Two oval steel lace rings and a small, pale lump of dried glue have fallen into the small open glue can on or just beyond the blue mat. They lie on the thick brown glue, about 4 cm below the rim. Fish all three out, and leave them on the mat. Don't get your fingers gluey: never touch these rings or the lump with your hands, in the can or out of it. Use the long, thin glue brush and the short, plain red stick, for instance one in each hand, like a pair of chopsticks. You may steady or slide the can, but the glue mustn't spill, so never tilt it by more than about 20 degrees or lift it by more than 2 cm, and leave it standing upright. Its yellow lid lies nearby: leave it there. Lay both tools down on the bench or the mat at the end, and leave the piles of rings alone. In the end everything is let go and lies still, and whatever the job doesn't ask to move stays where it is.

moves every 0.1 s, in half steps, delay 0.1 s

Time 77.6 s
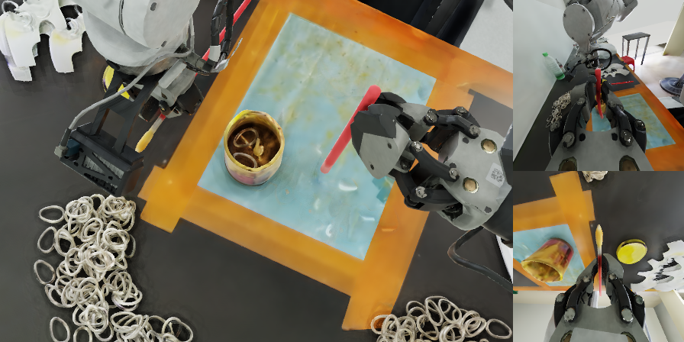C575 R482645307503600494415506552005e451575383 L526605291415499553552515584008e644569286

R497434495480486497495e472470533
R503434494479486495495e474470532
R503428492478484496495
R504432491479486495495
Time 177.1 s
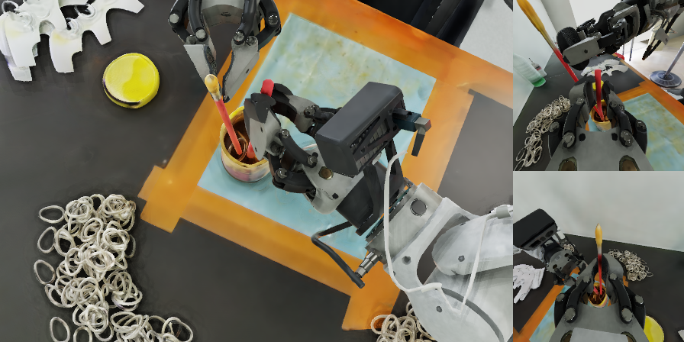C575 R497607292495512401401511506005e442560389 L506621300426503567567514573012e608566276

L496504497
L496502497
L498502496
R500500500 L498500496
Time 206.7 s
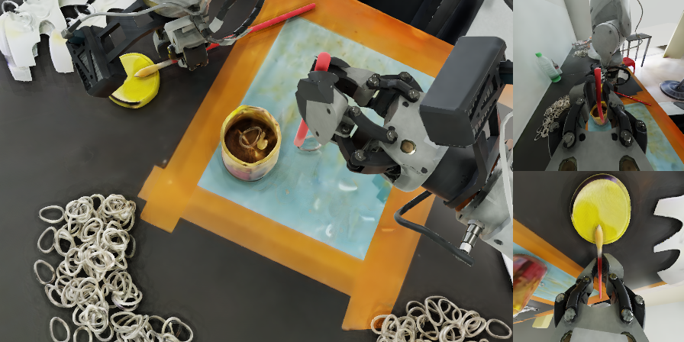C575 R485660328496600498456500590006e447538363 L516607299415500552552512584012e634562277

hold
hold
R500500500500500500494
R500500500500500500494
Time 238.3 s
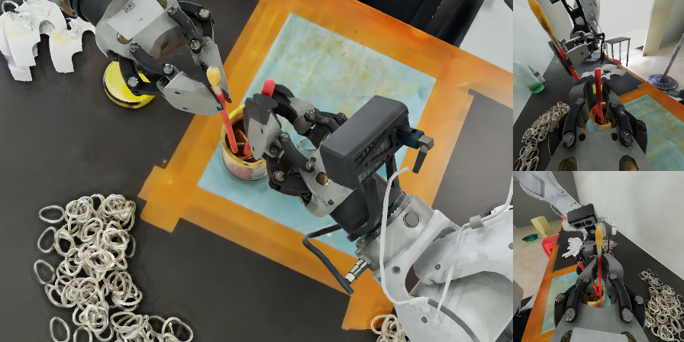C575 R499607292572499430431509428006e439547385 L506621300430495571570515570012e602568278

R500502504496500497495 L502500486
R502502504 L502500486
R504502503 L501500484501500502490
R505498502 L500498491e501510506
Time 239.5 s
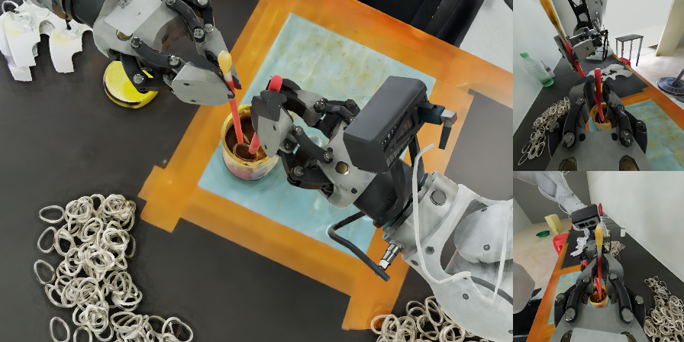C575 R501603293582499442443510419006e440545382 L507617300419496558557515581012e617568277

R505486497500486500495e503502489 L502482508501486502490
R507488496500486500495e504504487 L501482511501486502490
R508492498499482498495 L499486507499480503490
R505490497497488499495 L501486506501488502490
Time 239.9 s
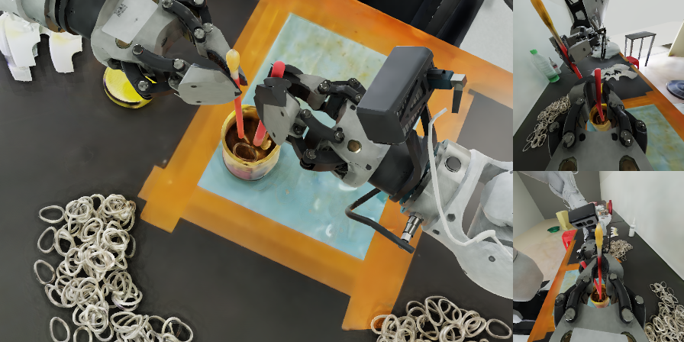C575 R503603294588501453453510412006e440545379 L508617302412498548547516587012e623567278

R502492495 L499488503
R503492496 L495486496
R501490497 L496486493
R501490497 L496486493
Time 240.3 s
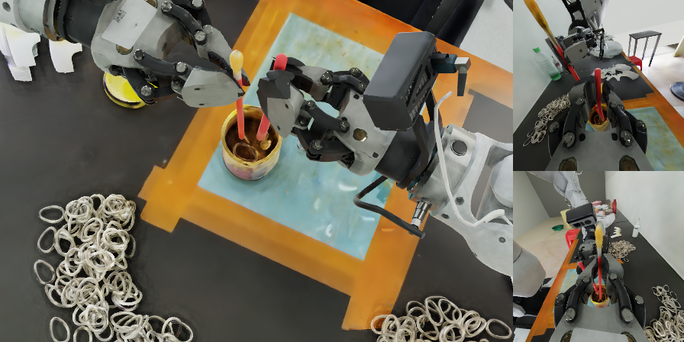C575 R503603293589501454454510412006e441545377 L508617303412498547547515587012e625568278

R501490497 L496486493
R501492497 L497490495
R502496499 L499494498
hold
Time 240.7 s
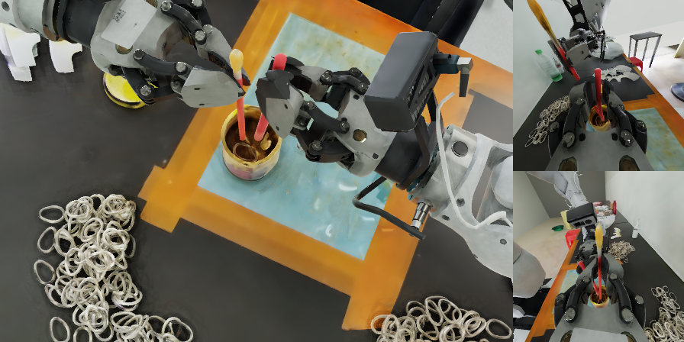C575 R503602293589500454454509412006e441545378 L508615303412497547546515587012e625567278

hold
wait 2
R508502503502506499495 L498500501496504497490
R515506503502512499495 L499500503494510492490
R513512507502508499495 L499500503495508494490
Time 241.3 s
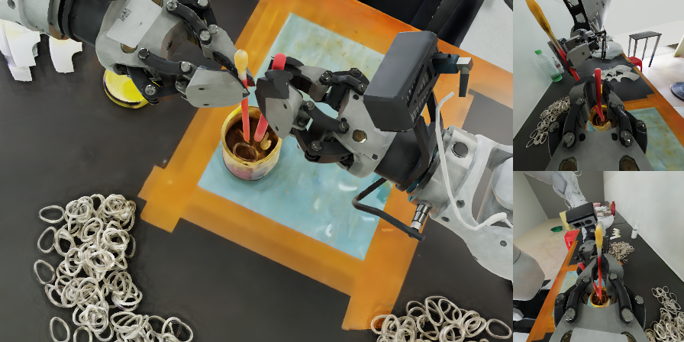C575 R505602293587500450450510414006e441545378 L508615303413501550549516586012e625566277

R506518508
R501524506 L502504504
R499524503 L502504504
R498522501 L502504504
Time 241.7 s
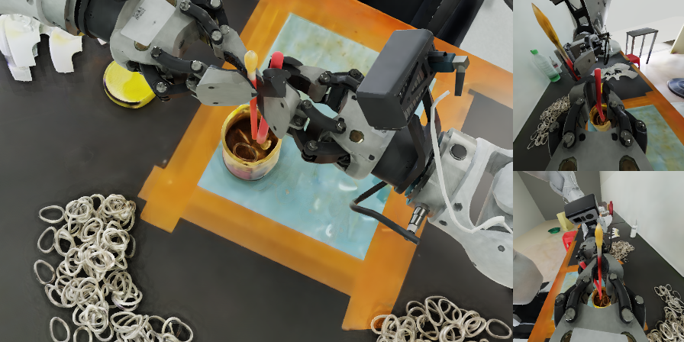C575 R506605294586500450450510414006e441547378 L508615303414501551550516585012e625565277

R500518500
R496512497
R495506494
R494504492 L500500500
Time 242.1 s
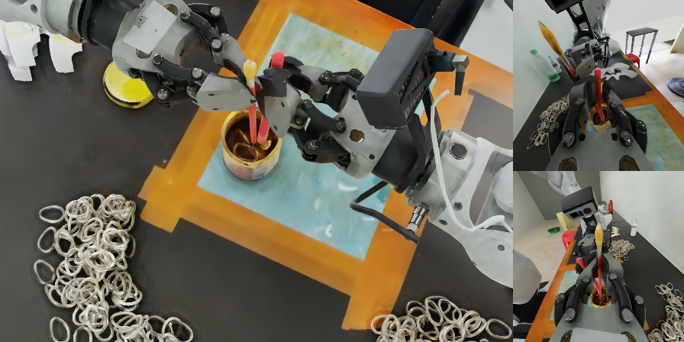C575 R505607293586500449450510414006e442548377 L508615303414501551550516585012e625565277

R494502492 L499500498
R493502490
R493502490 L498500496
R495502491 L497500495
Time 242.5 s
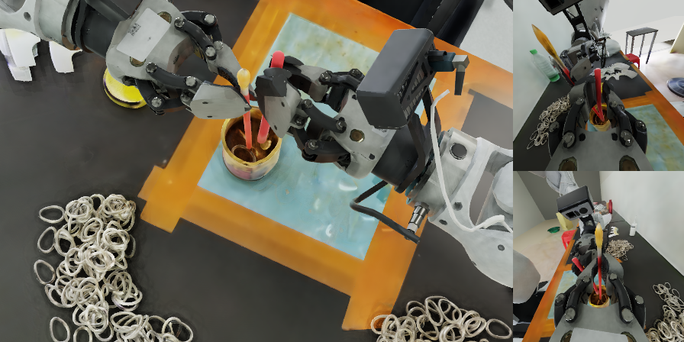C575 R504607291586500450450510414006e442548376 L508615303414501551550516585012e625565277

R496502493 L497500495
R498504496 L497498495
R497506499 L497498495
R497504499 L497498495
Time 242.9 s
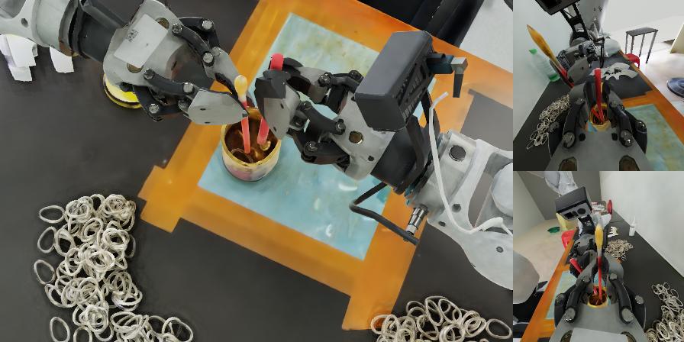C575 R504607291586500450450511414006e442549375 L508615303414501551550516585012e624566277

R497504499 L498498496
R498504501 L498498496
R498504501
R498504501
R498504501
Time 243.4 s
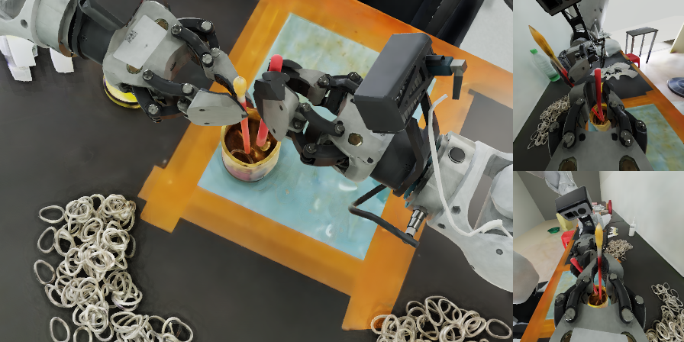C575 R504607290586500449450511414006e442549375 L507615302414501551550516585012e624565277

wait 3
R500502500
R500500500
R499500498
hold
R498498496
R498496496
R498494496
R498492496
R498490496
R498488496
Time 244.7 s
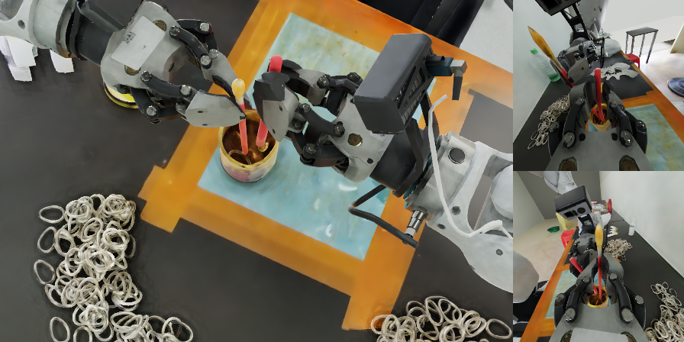C575 R503607290586501450450510414006e442548375 L507615302414501551550516585012e624565277

R500486496
R499486494
R497486495
R497486495
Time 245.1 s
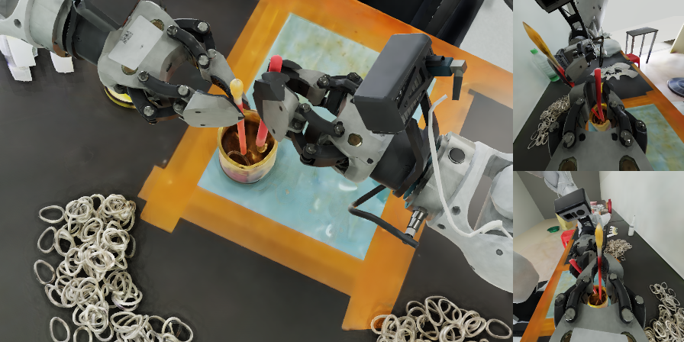C575 R503606290586501450450511414006e442548375 L507615302414501551550516585012e624565277

R499488494
R500490496
R501490497
R501490497
R501492497
R501492497
R501492497
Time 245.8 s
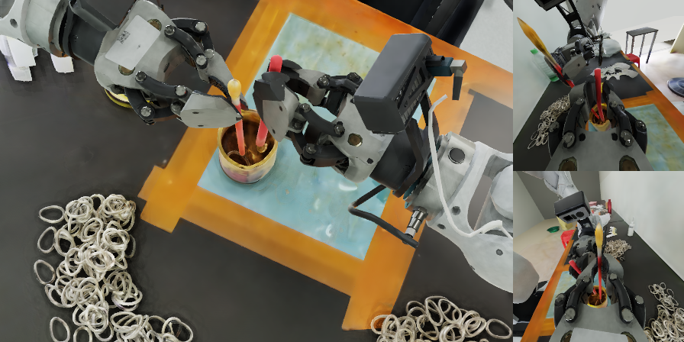C575 R503605289586501449450511414006e442547375 L507615302414501551550516585012e624565277

R502494499
hold
hold
hold
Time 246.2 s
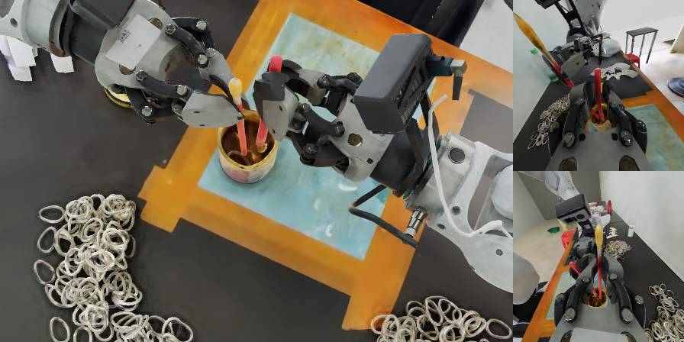C575 R503605289586500449450511414006e442547376 L507615302414501551550516585012e623565277

hold
R493500495500508500495 L501500502500508500490
R486502491500516500495 L503500501500516500490
R492508497501510502495 L501502497499510498490
R498512501 L498504496
R501516502 L501504502
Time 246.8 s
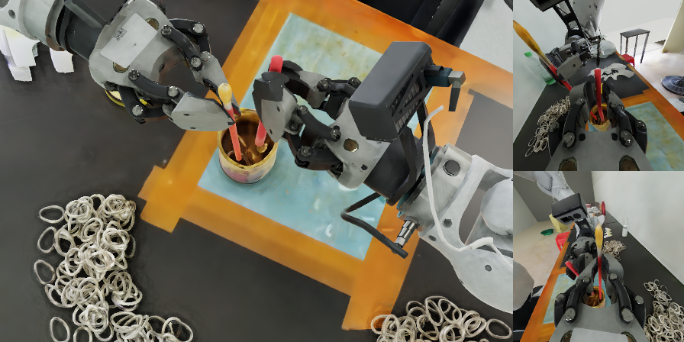C575 R501605288583500443444510418006e441547377 L507615302417501556556516581012e621565276

R503516501
R505512506 L502502504
R506506512 L502502504
R508504516 L505502504
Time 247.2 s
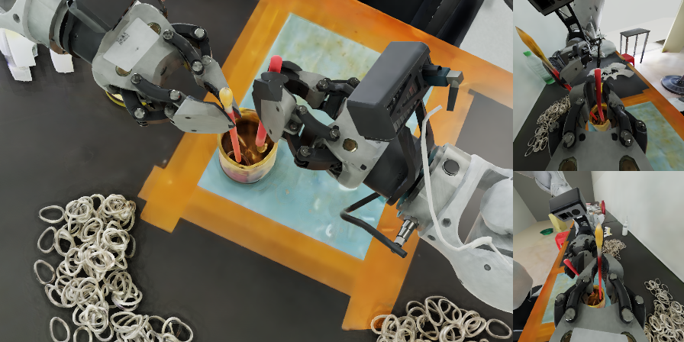C575 R502607289583500444444510418006e442548377 L507615302417502556556516581012e621565276

R507504517 L505502504
R506504515 L505502504
R506504515 L503502505
R504500507 L502502504
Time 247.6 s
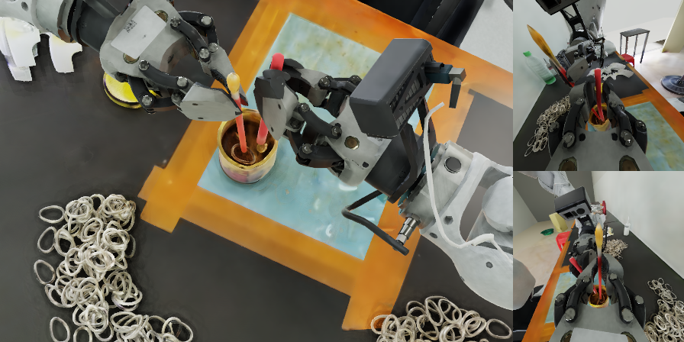C575 R503607291583500444444510418006e441547379 L508615303417502556556516581012e622565276

R501496502 L502502504
R496490497 L497504504
R495486496 L493506504
R493490490 L488508504
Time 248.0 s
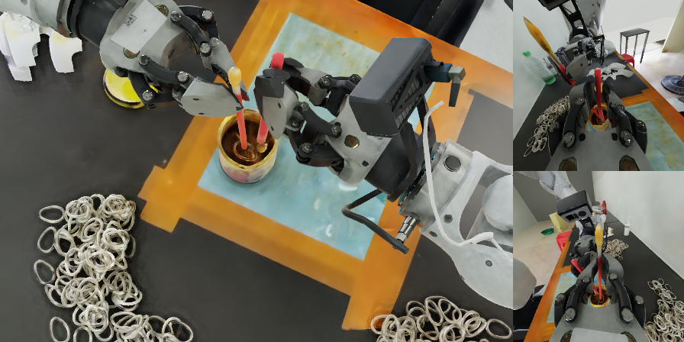C575 R502605291583500444444510418006e441547380 L507615303418502556556516581012e621565276

R491496487e500508500 L487508500
R493500486e502510499 L488508499
R494504489 L491508500
R494506492 L493510499
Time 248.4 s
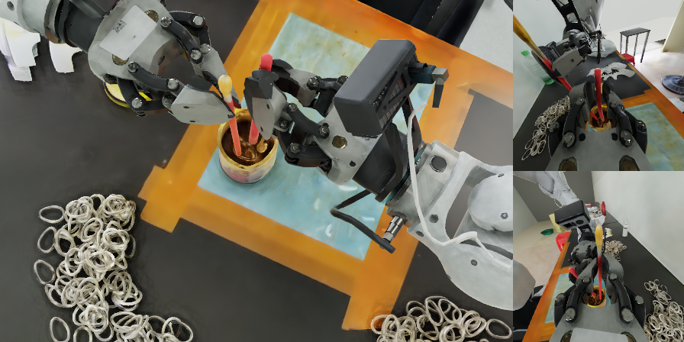C575 R501604288582501443444510418006e441547379 L505617303417502556556516581012e619566277

R497506495 L496508500
R500508496 L498508501
R502512499 L498510501
R503510501 L498508501
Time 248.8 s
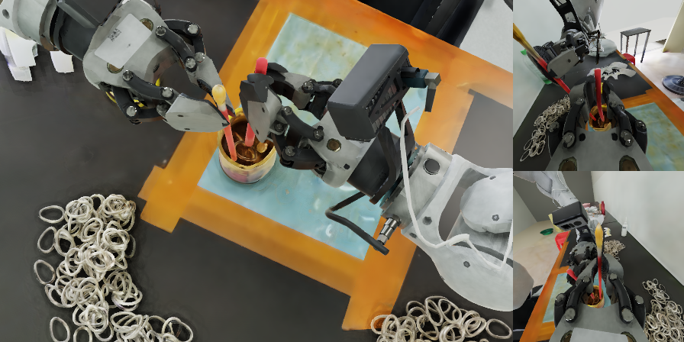C575 R500605287582500443444510418006e441548378 L504618303417502556556516582012e618567277

R503506501 L501504502
hold
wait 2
R501502502 L502504504
L502508504
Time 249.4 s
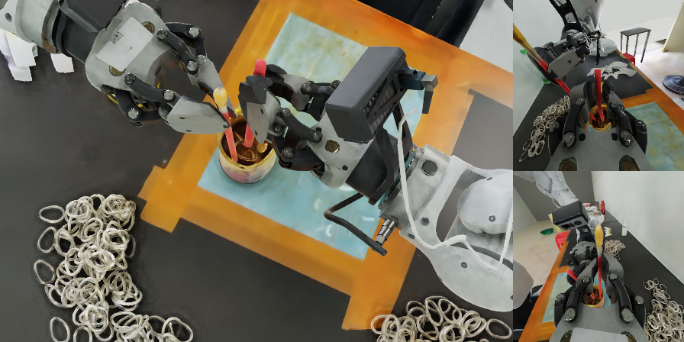C575 R500606287583501444444510418006e441548378 L504619303417502556556516581012e617568277

L501510502
L500510500
L500508500
L500506500
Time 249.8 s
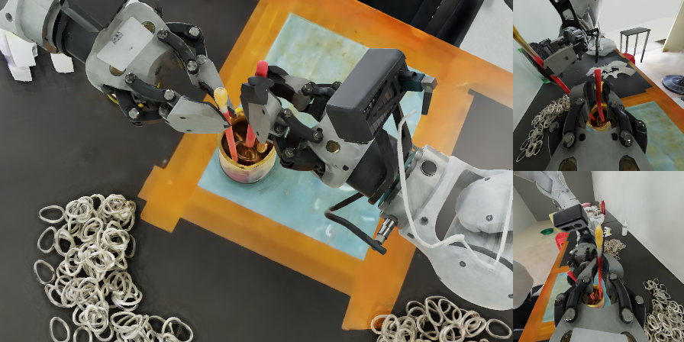C575 R500606288583501444444510418006e441548378 L505620303417502556556515581012e617568277

L500504500
L501504502
L502504504
L503504505
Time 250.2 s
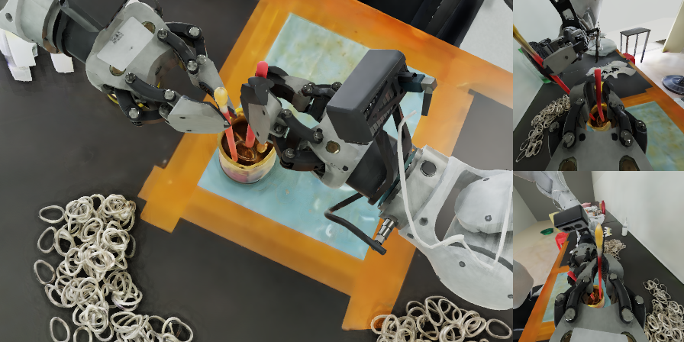C575 R500606288583501444444510418006e441548378 L505620303417501556556516582012e617568278

L504504507
L505504506
L504504503
L503504501
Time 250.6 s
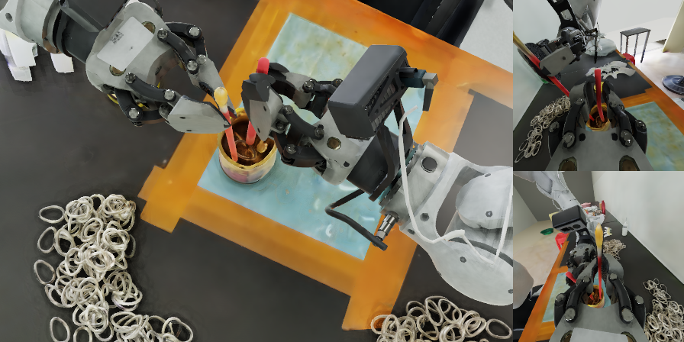C575 R500606288583501444444510418006e441548378 L505620304417501556556516581012e618568278

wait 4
L501498502
L501492502
L496492497
L493490490
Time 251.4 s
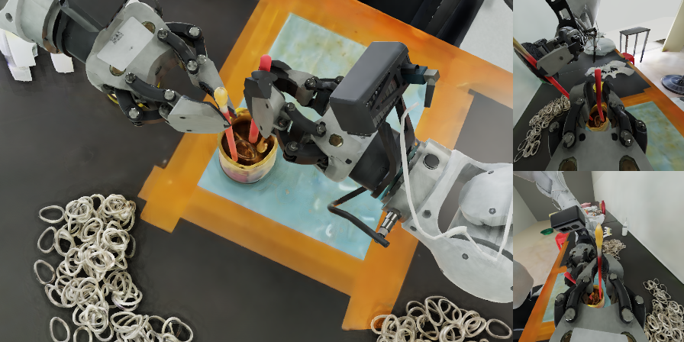C575 R500606288583501444444510418006e441548378 L506620305418503557556515581012e618568277

L491488487
L490490489
L492494493
L493496495
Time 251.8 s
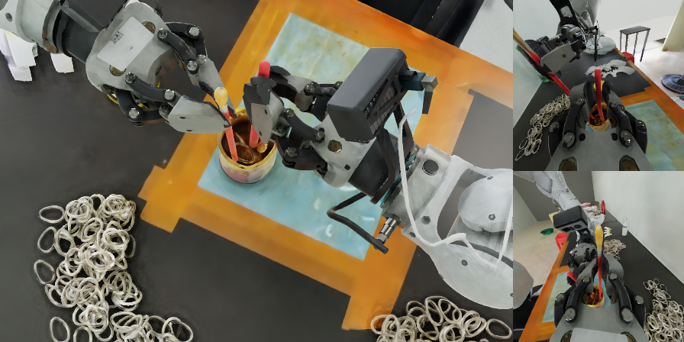C575 R500606288583501444444510418006e441548378 L505621303418503556556515581012e617568277

L494498497
L495500498
L496500502
hold
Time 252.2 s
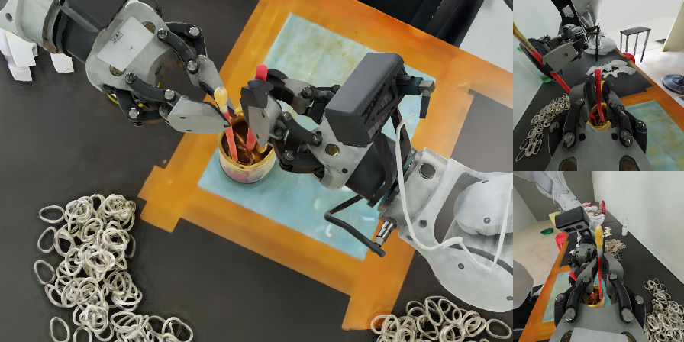C575 R500606288583501444444510418006e441548378 L505621303417502556556515581012e617568278

L499500503
L500500504
L500500504
hold
hold
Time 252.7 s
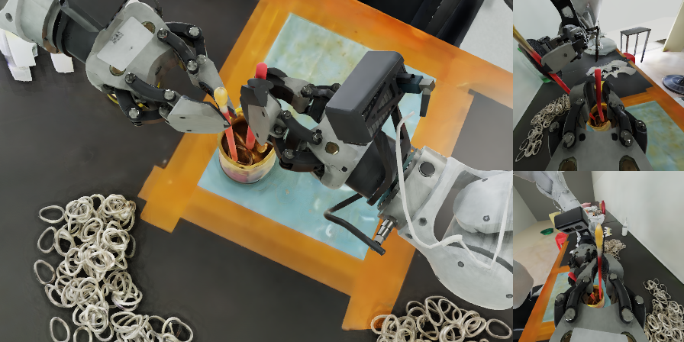C575 R500606288583501444444510418006e441548378 L505621303417502556556516581012e617568278

hold
R500494500 L500494500
R500490500 L500488500
R500486500 L496486493
R500484500 L492484488
R500486500 L489484488
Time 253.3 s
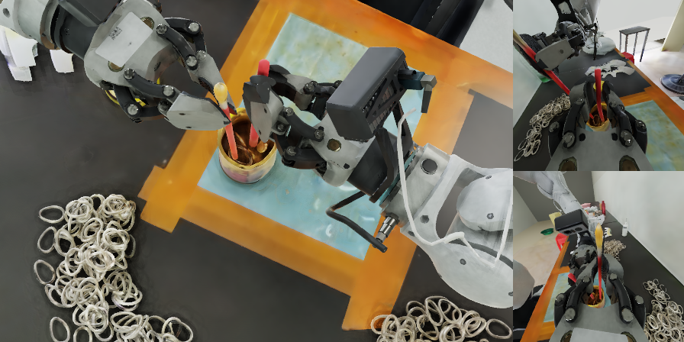C575 R500604288583501444444510418006e441547379 L505620304418503557557515581012e617568277

R499490498 L488486486
R499492498 L485488485
R500494500 L488490486
L491492491
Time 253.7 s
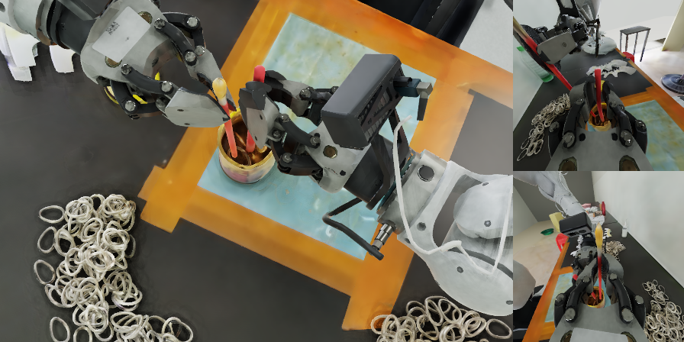C575 R500602288583501444444510418006e440546380 L504620302418503557556515581012e616568277

L493492495
L494490497
L495490496
L495490496
L495492496
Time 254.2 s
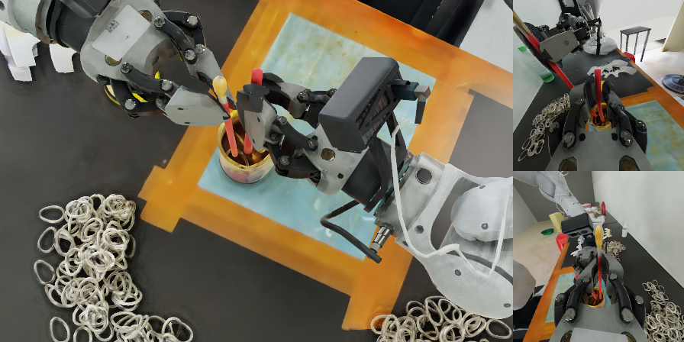C575 R500602288583501444444510418006e440546380 L504620301418502557556515581012e616568277

L496494497
L497496499
hold
hold
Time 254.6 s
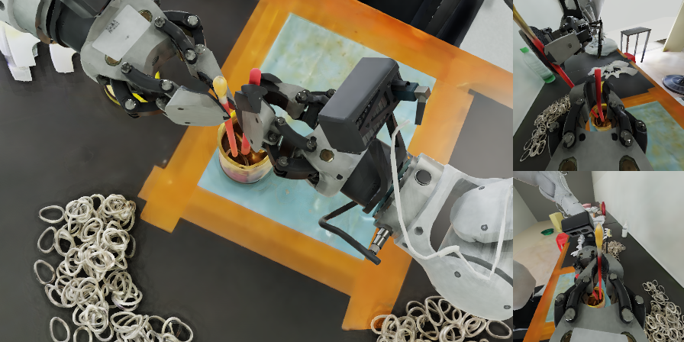C575 R500602288583501444444510418006e440546380 L503619301417502556556516581012e616568277

hold
R499496498 L500496500502500504490
R496494497 L502492499
R496490497 L501498497
R495488498 L498500496
R497490499
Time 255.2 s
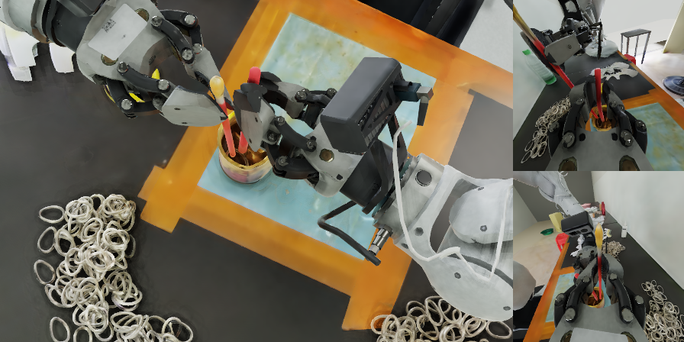C575 R499600287583501444444510418006e440545380 L503618301417500556556516582012e615568277

R499494498 L495500496
L495502496
L497506495
L501508497
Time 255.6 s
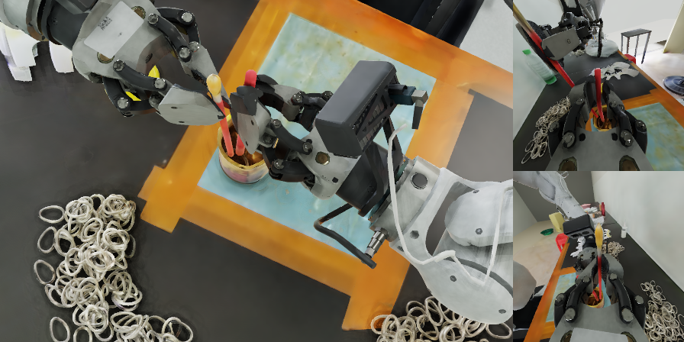C575 R499600287583501444444510418006e440545380 L502619300417500556556516582012e614568277

L503510501
L502512504
L501508502
L503506501
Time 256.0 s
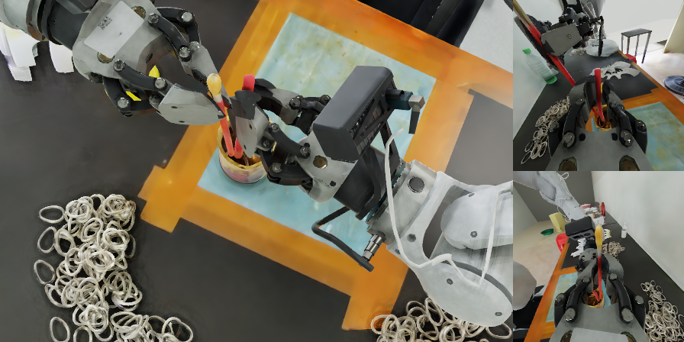C575 R499600287583501444444510418006e440545380 L502620300417500556556516582012e614569278

L503504501
L504504503
L504504503
L504504503
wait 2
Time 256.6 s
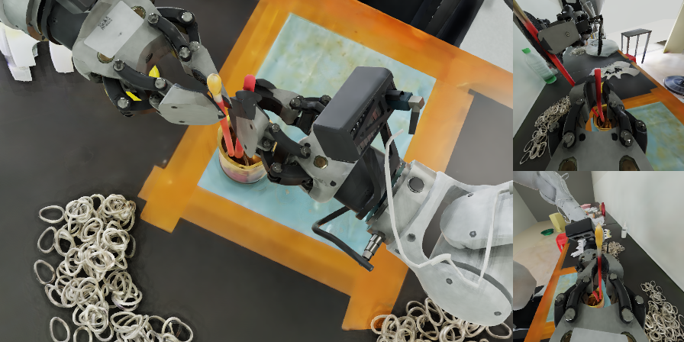C575 R499600287583501444444510418006e440545380 L502620300417500556556516582012e614569278

hold
L505502506493500504490
L509504513488500508490
L514504518487500509490
L515504519487500509490
L515506519487502509490
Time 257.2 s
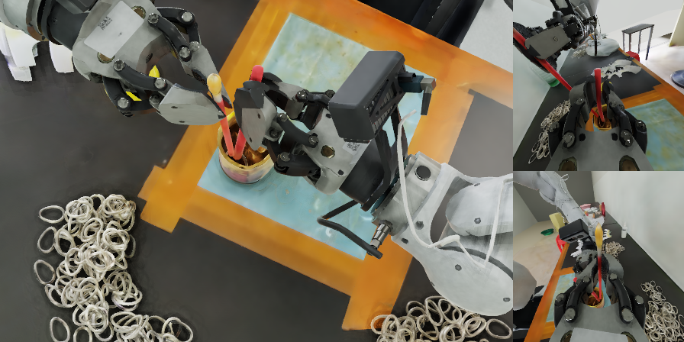C575 R499600287583501444444510418006e440545380 L504621303417500556554528580012e616569278

L515506519487502509490
L515508519488500508490
L515508519488500508490
L515508519487500509490
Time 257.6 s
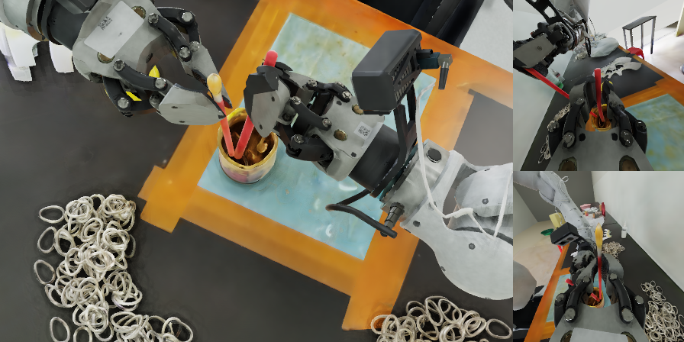C575 R499600287583501444444510418006e440545380 L506622306417499556552539576012e618570278

L515510519487500509490
L514510518488500508490
L512508514491500505490
L511508512493500504490
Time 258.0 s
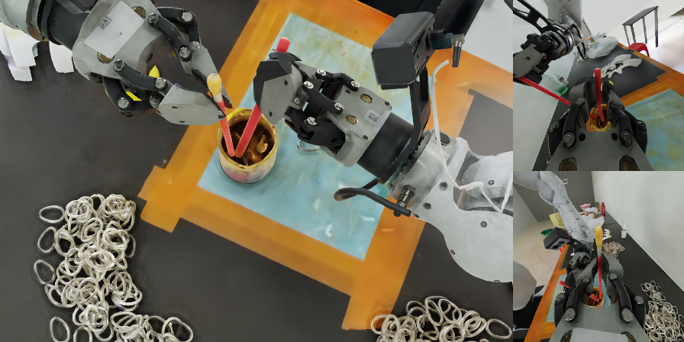C575 R499600287583501444444510418006e440545380 L509623309418499557549549572012e620570279

L507506510492500506490
L507506510492500506490
L508506512491500505490
L506504508495500503490
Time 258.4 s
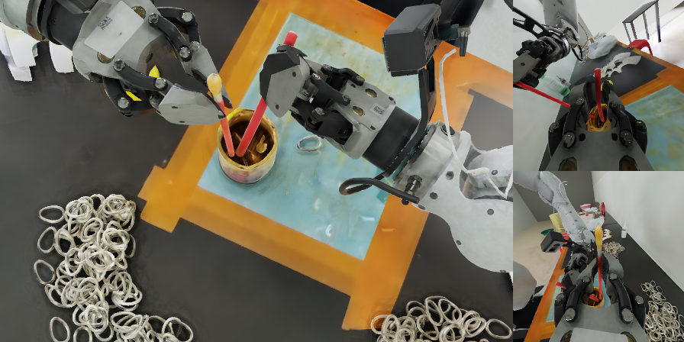C575 R499600287583501444444510418006e440545380 L510625311418499557547556569012e620571279

L505502504
hold
hold
hold
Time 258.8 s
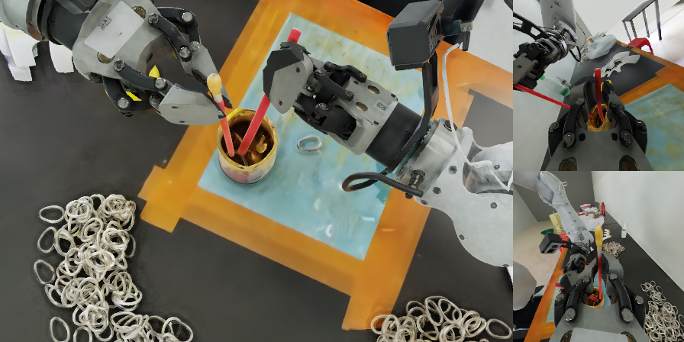C575 R499600287583501444444510418006e440545380 L511625312418499557546556568012e622570279

hold
R501500502 L504490503
L505482506
R503500501 L497458495510500488490
R503502501 L488440481520498478490
R504502512496502500495 L487426466520500483490
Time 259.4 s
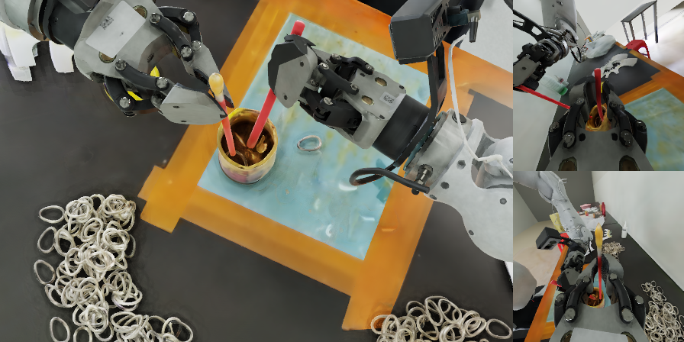C575 R500600287583501444444510418006e440545381 L511619311417503556551546573012e624567278

R507504521492504502495 L494428463520504487490
R503504519496504500495 L498450470512502492490
R514506527492504502495 L505466461513502491490
R521508536486504507495 L514470450522506486490
